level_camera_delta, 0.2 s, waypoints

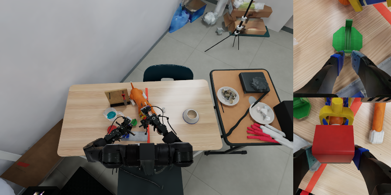R -8 1177 411, -17 94 29, 86 0 51, 46. L -134 1233 406, 41 70 58, 82 0 -57, 10. Camera 1276, -1 89 46, 100 1 0

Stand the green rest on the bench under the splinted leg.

R500500500500500500454 L514503498500514500490
